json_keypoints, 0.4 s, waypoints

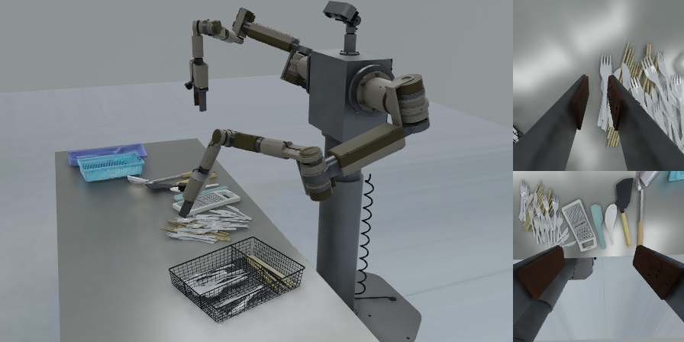R 426 -388 382, -1 -1 -100, -4 -100 1, 84. L 590 -6 112, 36 -22 -91, -52 -85 0, 22. Camera 952 1671 878, -33 -88 -34, -94 35 0
{"right": {"points": [427.2, -386.3, 502.0, 427.9, -335.7, 381.4, 423.9, -439.6, 382.6]}, "left": {"points": [547.4, 20.3, 220.4, 579.4, -24.4, 111.7, 601.2, 11.4, 111.6]}}

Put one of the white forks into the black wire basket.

{"right": {"points": [427.3, -386.3, 502.0, 427.9, -335.7, 381.3, 423.9, -439.6, 382.6]}, "left": {"points": [551.0, 7.4, 171.7, 583.2, -36.9, 63.0, 605.1, -1.8, 63.0]}}
